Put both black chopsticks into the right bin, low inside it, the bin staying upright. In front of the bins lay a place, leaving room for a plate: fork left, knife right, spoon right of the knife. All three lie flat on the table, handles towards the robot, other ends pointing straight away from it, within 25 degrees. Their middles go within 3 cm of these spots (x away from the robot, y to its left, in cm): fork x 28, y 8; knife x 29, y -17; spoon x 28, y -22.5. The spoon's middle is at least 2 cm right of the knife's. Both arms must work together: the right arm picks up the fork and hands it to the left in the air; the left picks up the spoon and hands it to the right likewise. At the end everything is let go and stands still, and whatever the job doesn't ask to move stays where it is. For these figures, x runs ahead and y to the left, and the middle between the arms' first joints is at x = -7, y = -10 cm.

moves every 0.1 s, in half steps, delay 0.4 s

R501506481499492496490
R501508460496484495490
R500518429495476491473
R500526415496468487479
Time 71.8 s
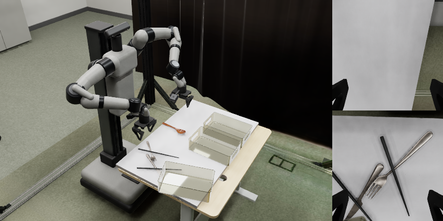C534 R470779601500600498555502583089e391701584 L524779677501600500416501555089e509692752

R497528421497470489475
R494526439498474492487
R496524453502476491480
R498524451502478491488
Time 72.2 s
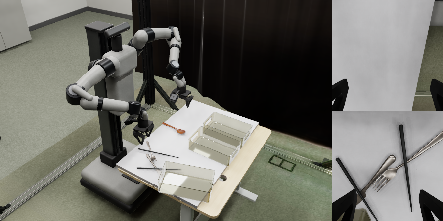C534 R470781590506600495543502590063e391703584 L524779677501600500416501555089e509692752

R496534457502478493489
R495542464502478493500e498538507
R495550476503486497500e504524505
R499548477501494498500
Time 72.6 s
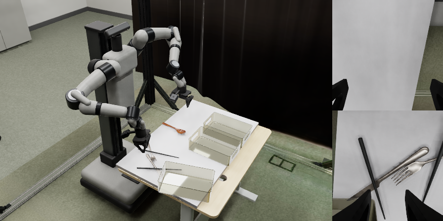C534 R471785576515599494525502597034e390710584 L524779677501600500416501555089e509692752

R507534483
R508526491
R506512498e508494498
R504502499e505486496
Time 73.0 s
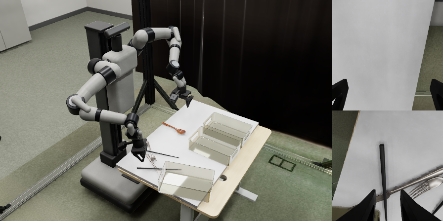C534 R469795568517598497514501599027e390717585 L524779677501600500416501555089e509692752

R505490496
R510488491
R507492494
R505494494
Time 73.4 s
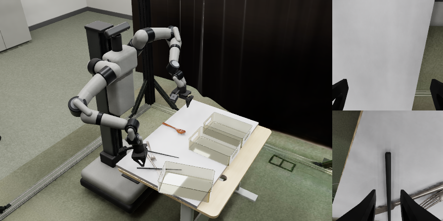C534 R469801568518598498513499599027e391720586 L524779677501600500416501555089e509692752

R503494495
R501496498
hold
hold
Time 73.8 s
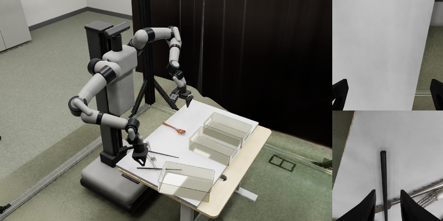C534 R470800568518598498513499599027e392720585 L524779677501600500416501555089e509692752

hold
R499504498
R499508498
R499512498
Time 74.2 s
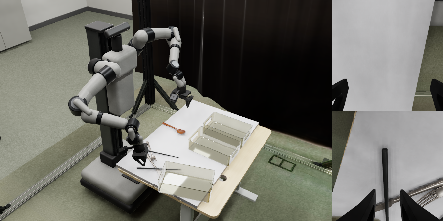C534 R470800567519598498513499599027e392719585 L524779677501600500416501555089e509692752

R498510501
R499510502e508486498
R499512504e510484497
R500510500501498502500
R503502495
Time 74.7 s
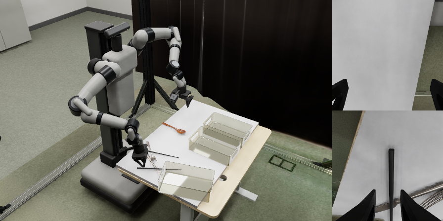C534 R470800565519598496513501599027e392719585 L524779677501600500416501555089e509692752

R501504498
R500510506
R499514504e508492498
R499510504e508486498
